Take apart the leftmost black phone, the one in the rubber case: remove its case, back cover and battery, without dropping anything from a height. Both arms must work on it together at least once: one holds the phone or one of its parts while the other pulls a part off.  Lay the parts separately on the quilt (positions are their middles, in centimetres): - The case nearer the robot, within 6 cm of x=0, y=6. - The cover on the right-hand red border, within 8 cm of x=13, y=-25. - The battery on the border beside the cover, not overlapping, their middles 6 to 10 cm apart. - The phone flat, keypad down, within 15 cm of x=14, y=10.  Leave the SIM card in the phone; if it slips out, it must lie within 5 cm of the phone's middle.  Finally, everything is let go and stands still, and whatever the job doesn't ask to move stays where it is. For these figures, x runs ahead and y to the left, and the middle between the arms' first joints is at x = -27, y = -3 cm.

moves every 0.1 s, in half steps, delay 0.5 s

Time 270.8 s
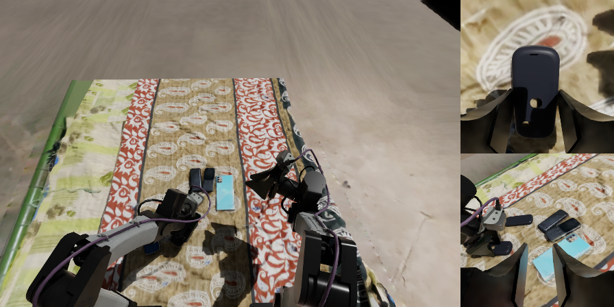C551 R513666356412498547546522586029 L460716335528587541585498447052

L500496502
L500496502
L500496502
L500496502
L500496502
L500496502
L508496499498502496517
L515496494497506492517
L515474496497506492515
L513456495499504492500
L505428507499506492500
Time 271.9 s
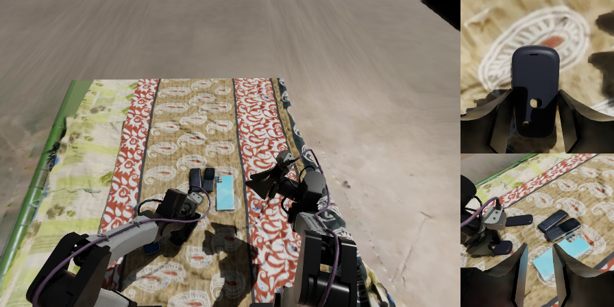C551 R513666356412498547546522586029 L460716335527587541585498447052

L498402518501506494500
L480404548497508494500
L454422563490508497500
L441452570488510499500
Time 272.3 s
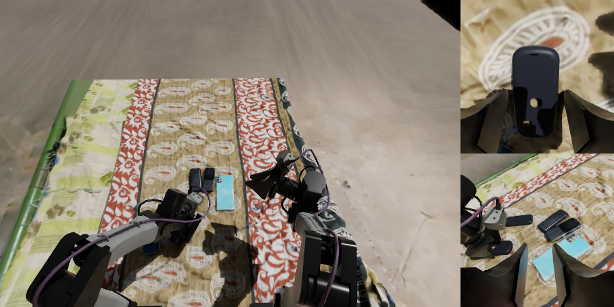C551 R513666356412498547546522586029 L459716335527587541585498447067

L446482566484514500500
L457506555484516500500
L465512554486516498500
L475516559495516495500
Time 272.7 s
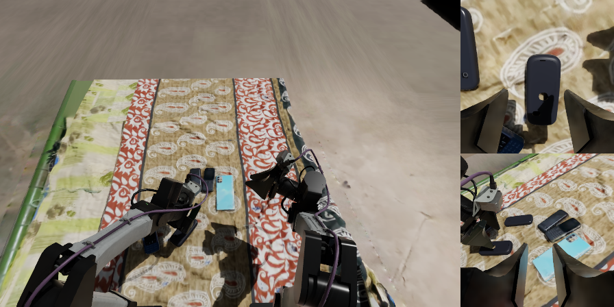C551 R513666356412498547546522586029 L456701344529584547586498450067

L484518565501516494500
L494524550503514494500
L503524541503514492500
L507522523501512492500
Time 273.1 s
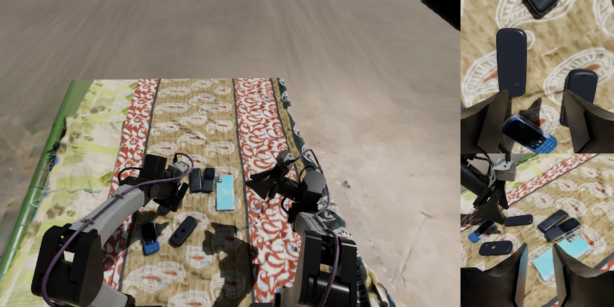C551 R513666356412498547546522586029 L447699357527586544587498450067

L507522513499510492500
L501514510500506496500
L497510510500502500500
L497510506
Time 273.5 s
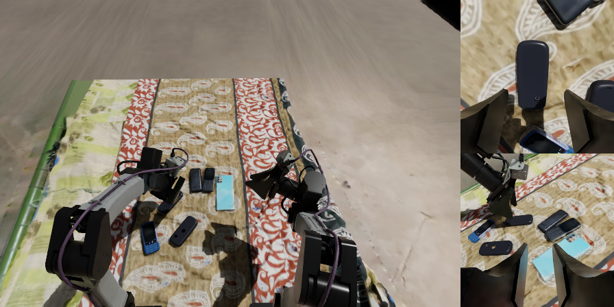C551 R513666356412498547546522586029 L443704364527587541586498448067

L496510504
L498510502
L498510502
L498510502
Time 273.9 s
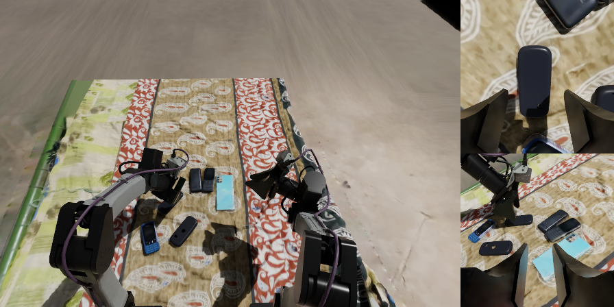C551 R513666356412498547546522586029 L443706365528586542585498448067

L498510502
L498510502
L498510502
L496506504
L498502504
L498500504
L498500504
L498500504
